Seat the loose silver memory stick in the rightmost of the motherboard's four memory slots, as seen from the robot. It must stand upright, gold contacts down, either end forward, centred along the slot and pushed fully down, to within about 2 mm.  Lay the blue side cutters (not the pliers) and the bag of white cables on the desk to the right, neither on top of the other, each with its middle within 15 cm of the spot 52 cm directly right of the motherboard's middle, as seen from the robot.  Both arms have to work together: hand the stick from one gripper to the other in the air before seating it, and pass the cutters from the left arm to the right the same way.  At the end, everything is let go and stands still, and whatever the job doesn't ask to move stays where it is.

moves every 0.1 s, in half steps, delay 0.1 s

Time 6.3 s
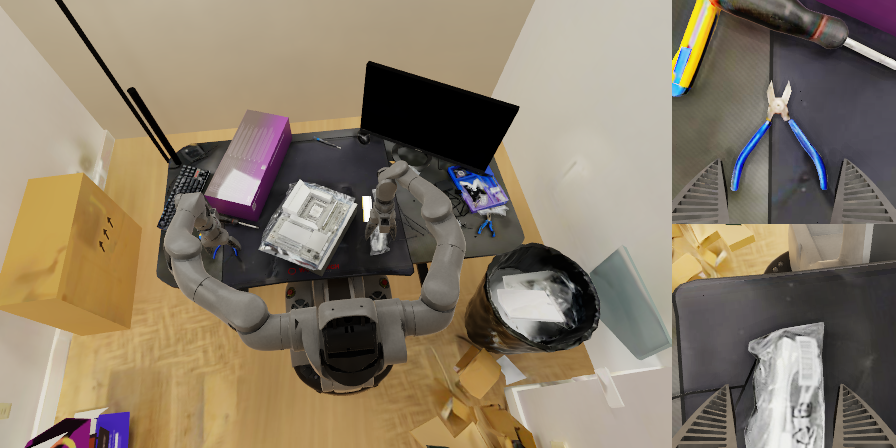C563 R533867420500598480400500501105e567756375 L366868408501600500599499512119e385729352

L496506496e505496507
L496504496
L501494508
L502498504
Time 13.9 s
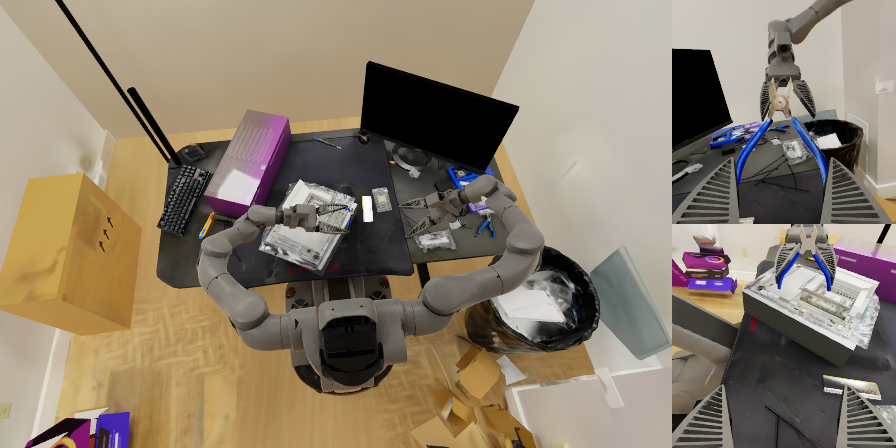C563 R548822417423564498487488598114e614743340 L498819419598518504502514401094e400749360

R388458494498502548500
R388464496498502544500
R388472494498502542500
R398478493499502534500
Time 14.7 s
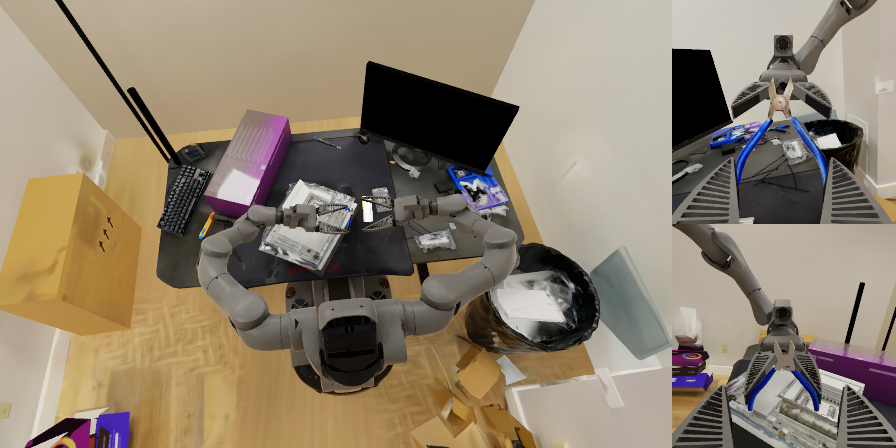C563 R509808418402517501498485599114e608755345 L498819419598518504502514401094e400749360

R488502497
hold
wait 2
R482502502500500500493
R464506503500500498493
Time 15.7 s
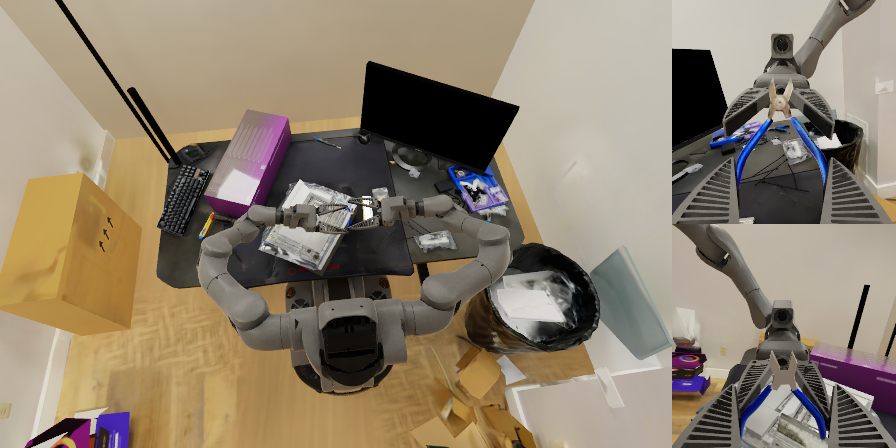C563 R498809418401516500498484599093e605756349 L498819419598518504502514401094e400749360

R500506496498500500486
R500506496500500498486
R502506498500500498486
R502504500500500498486
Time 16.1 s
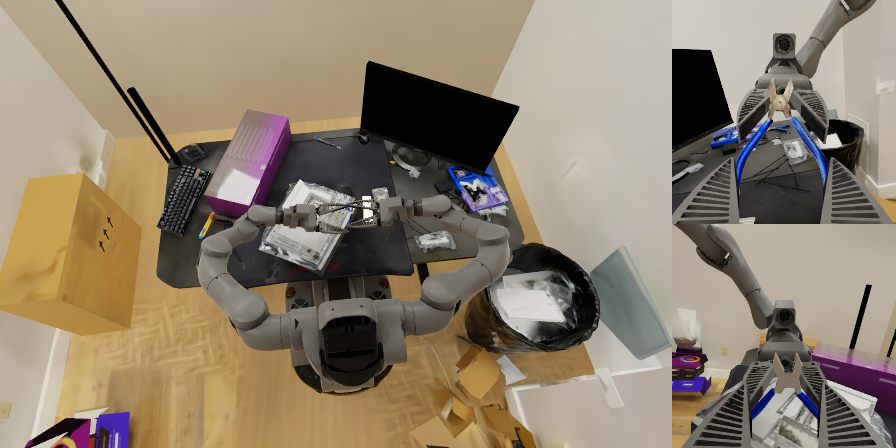C563 R497809418401516500497484599070e605756349 L498819419598518505502514401094e400749360

R502504502498500500486
R502504502498500500486
R502504502500500500493
R502502502500500500493
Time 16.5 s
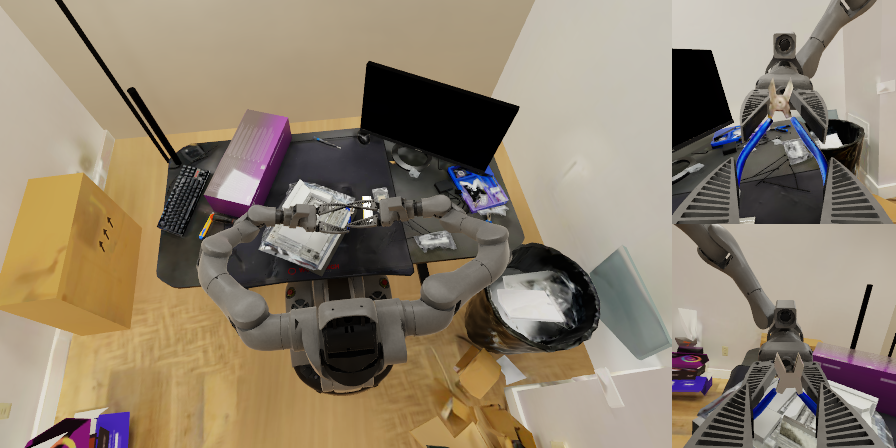C563 R497809417401516500497484599068e605756349 L498819419598518505502514401094e400749360

R502502500500502498493
hold
hold
R502502504
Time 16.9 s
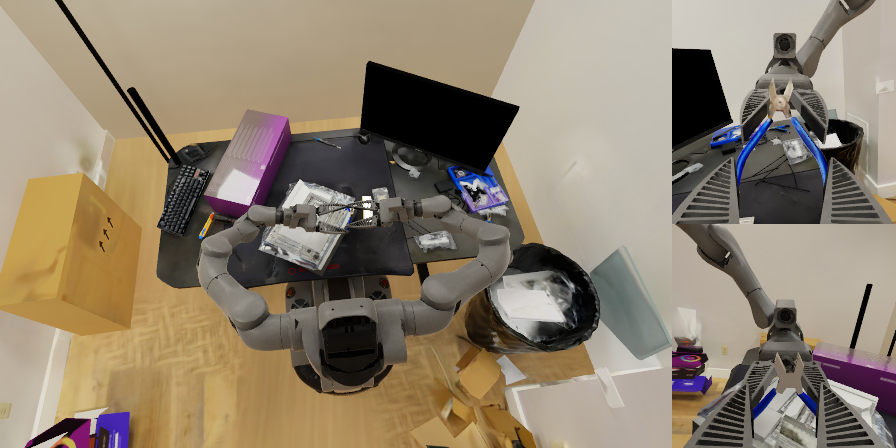C563 R497809417401517500497484599068e605756349 L498819419598518505502514401094e400749360

R502502504
R502502502
hold
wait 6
L500498500500500500527
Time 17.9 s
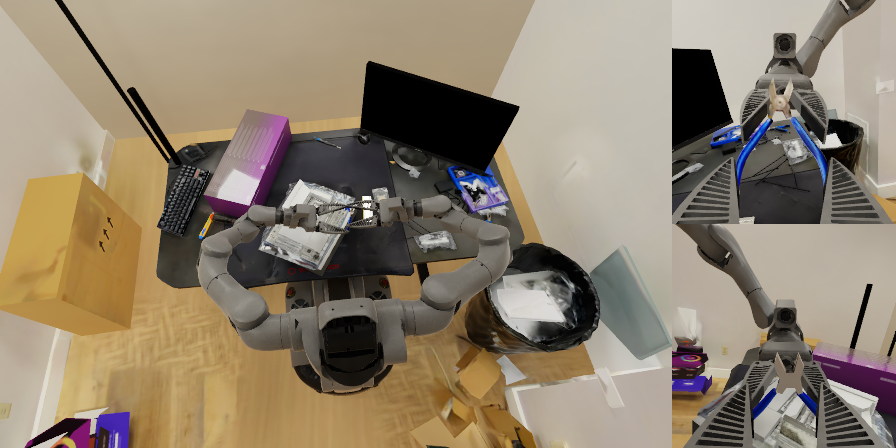C563 R497809417401517500497484599068e605756349 L498819419598518505502514401094e400749360

L500498500500500500527
L500500500500498500518
L498500504
L496500504
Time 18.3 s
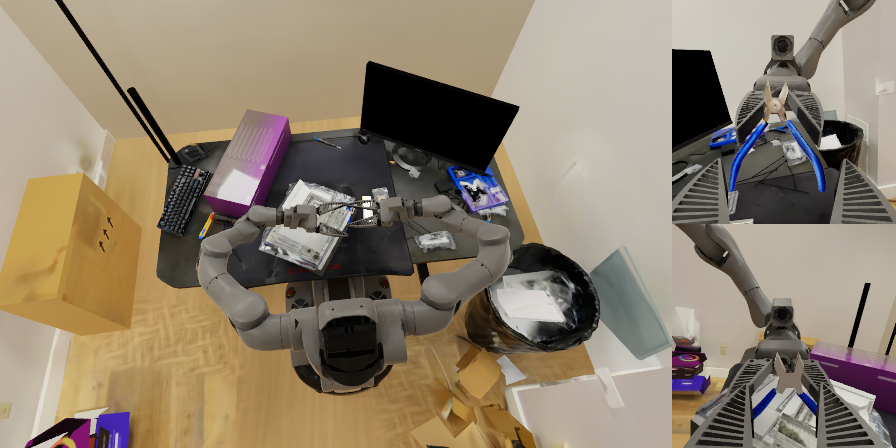C563 R497810418401517501498484599068e605756349 L499819418598518505502514401118e400749360

hold
hold
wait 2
L478498498
L454492496
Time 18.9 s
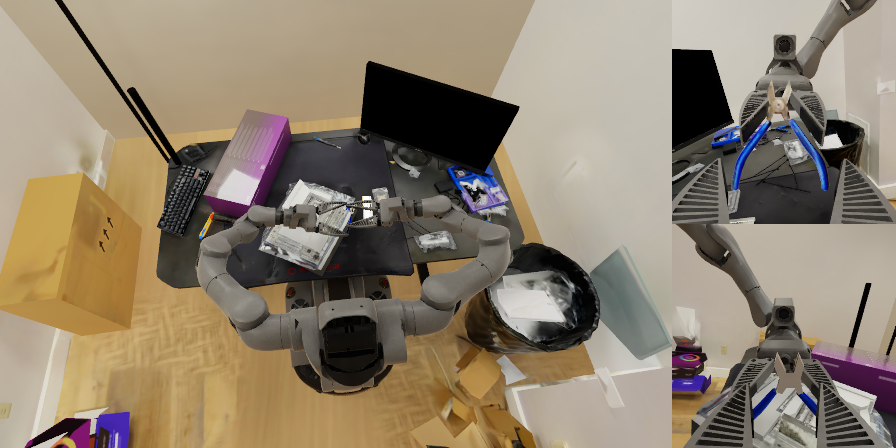C563 R497810418401517501498484599068e605756349 L498819419598518505502514401118e399748359

L430486500
L417480505
R526500506499500494490 L427484503
R549502511499500488490 L440488503
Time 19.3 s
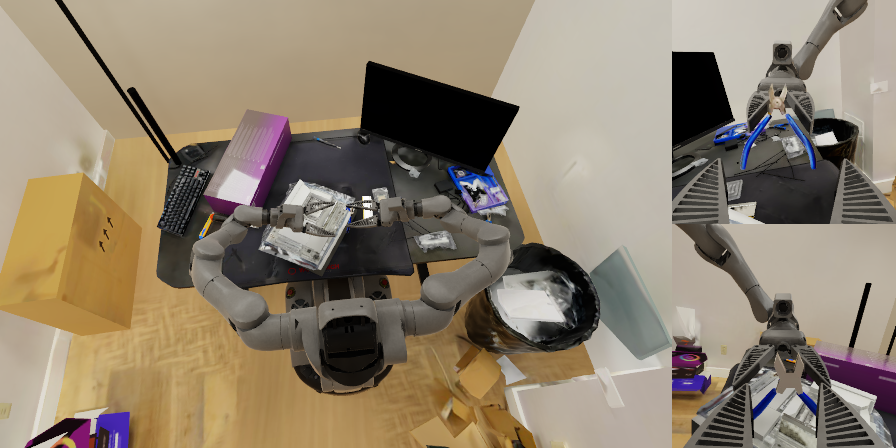C563 R498810418402518500498484599068e606755349 L484817418598519504502514401118e395747357

R578502523500502474490 L468494501
R596506531502502460490 L490498503
R604500546503504450490
R608500552501504444490
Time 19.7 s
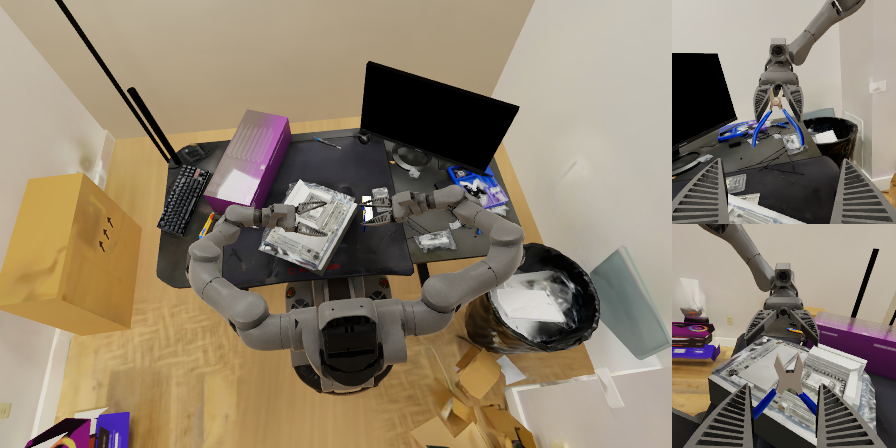C563 R513813421408540500494486599068e610747346 L479816418598519505502514401118e393747355

R606500554501504442490
R602504553501504442490e501456512
R598510551501504442490e492464521
R594518547501504440490
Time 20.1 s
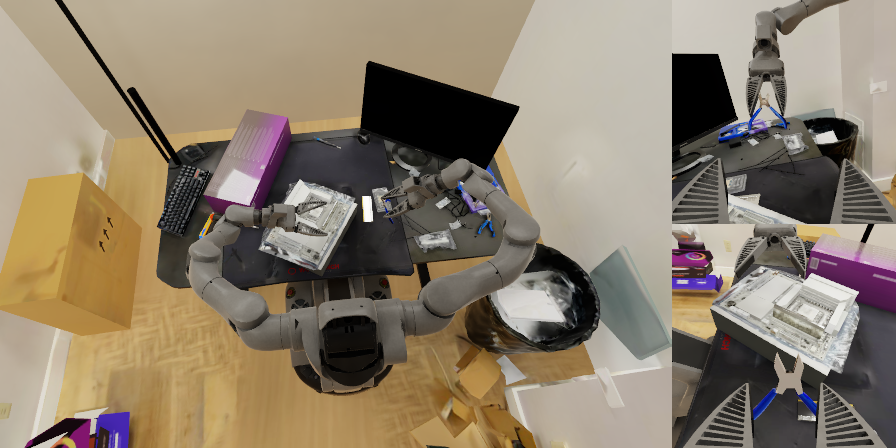C563 R536817431433575502491489599067e611736348 L479816418598518505502514401118e393747355

R588522544501504440490
R584526544499502442490
R584536544499502440490
R584544546499502440490
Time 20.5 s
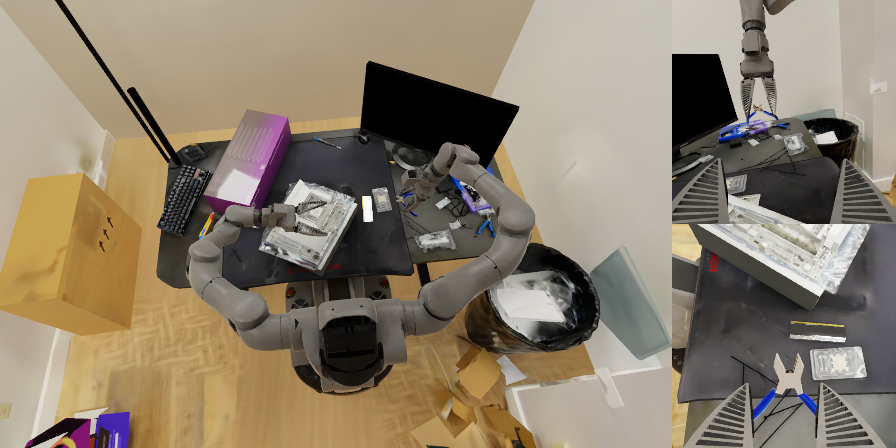C563 R556824439471596504490493599067e606730356 L479816418598518505503514401118e393747355

R582560544499502440490
R581576541497502440490
R567598532497502447490
R556612527498502454490
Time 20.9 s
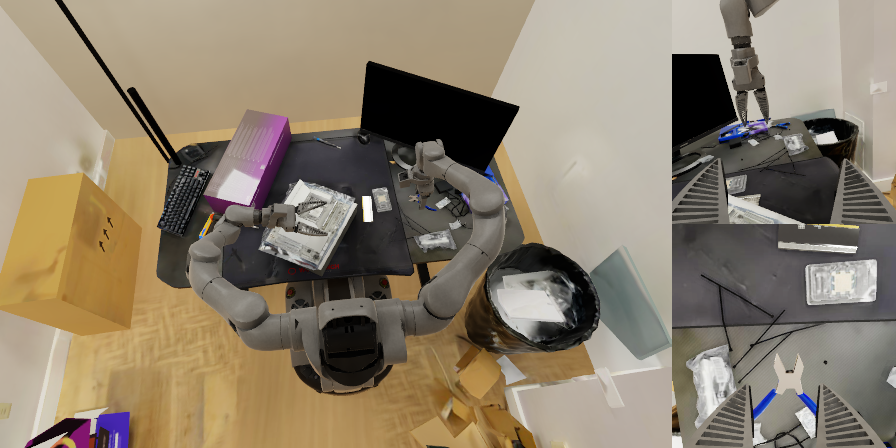C563 R575837449514599504491498600067e592730369 L479816418598518505503514401118e393747355

R537616515499500468490
R518610506498500480490
R508590499497500490490
R499574494
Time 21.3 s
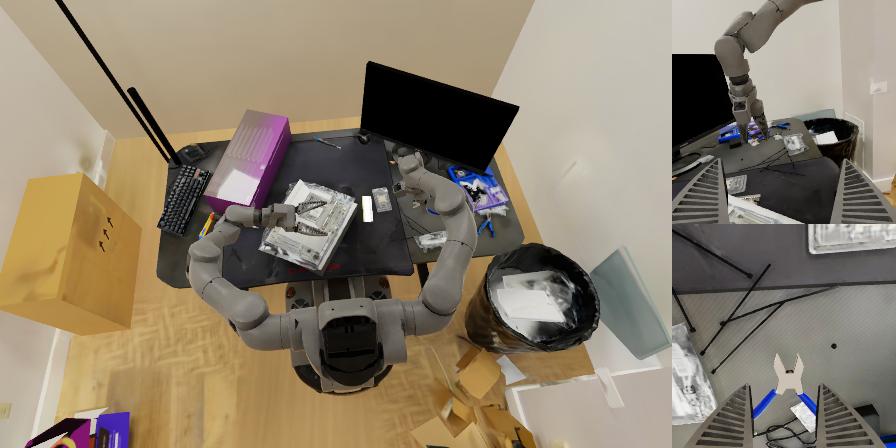C563 R583857453534594503492499600067e578743376 L479816418598518505503514401118e393747355

R494554495
R492542495
R490524497498500500531
R492510497498500500531
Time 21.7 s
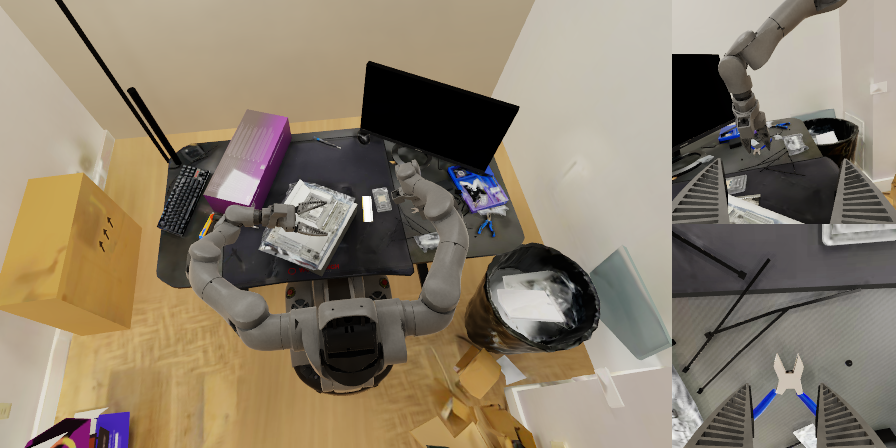C563 R584866453536593503492500600072e573751375 L479816418598518505503514401118e393747355

R492504497500498502520e500496502
R492504495
R494500497
hold
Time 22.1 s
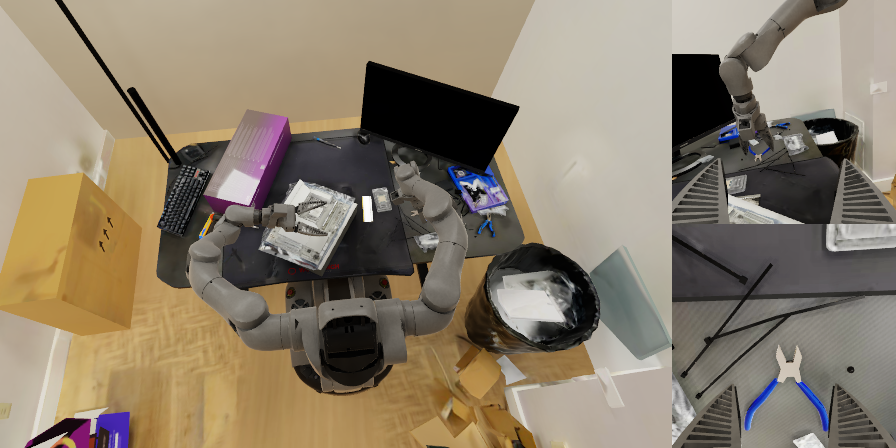C563 R583867452535593503491500600095e573751375 L479816418598518505503514401118e393747355

hold
R496502498
R496502498
hold
